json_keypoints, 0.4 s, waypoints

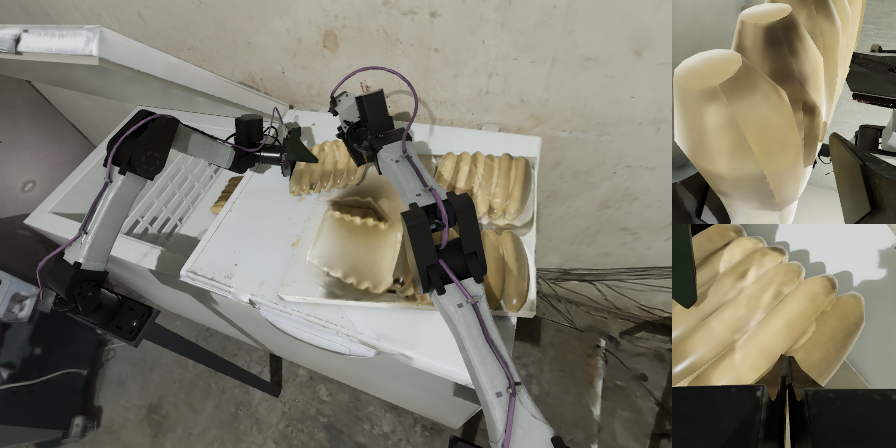R 554 57 369, 45 73 -51, 86 -50 5, 0. L 514 160 326, 30 -92 -24, 7 -23 97, 69. Camera -10 -260 980, 46 36 -81, 38 -91 -19
{"right": {"points": [499.4, -30.8, 429.5, 545.1, 62.2, 368.2, 562.4, 52.2, 369.2]}, "left": {"points": [478.3, 271.1, 355.2, 516.9, 149.9, 369.7, 510.8, 170.3, 283.3]}}

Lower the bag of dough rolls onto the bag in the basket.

{"right": {"points": [495.0, -50.1, 404.6, 536.3, 36.5, 331.9, 553.3, 26.1, 331.8]}, "left": {"points": [482.9, 252.9, 359.3, 522.2, 132.3, 375.4, 519.2, 152.3, 289.1]}}
